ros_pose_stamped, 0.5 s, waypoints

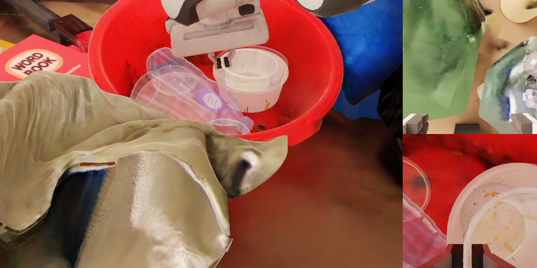R 607 -832 122, -17 -1 -98, -79 -59 15, 7. L 337 454 464, 4 -2 -100, 2 -100 3, 77. Camera 153 -4 781, 38 -63 -68, -85 -53 1
right_pose: {position: {x: 0.6068, y: -0.8320, z: 0.1222}, orientation: {x: 0.889, y: -0.450, z: -0.076, w: 0.043}}
right_gripper: {position: 0.0070}
left_pose: {position: {x: 0.3370, y: 0.4544, z: 0.4638}, orientation: {x: 1.000, y: 0.010, z: 0.021, w: 0.013}}
left_gripper: {position: 0.0774}

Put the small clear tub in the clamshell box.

right_pose: {position: {x: 0.6111, y: -0.8414, z: 0.1279}, orientation: {x: 0.891, y: -0.446, z: -0.064, w: 0.058}}
right_gripper: {position: 0.0309}
left_pose: {position: {x: 0.3370, y: 0.4544, z: 0.4637}, orientation: {x: 1.000, y: 0.010, z: 0.021, w: 0.013}}
left_gripper: {position: 0.0780}
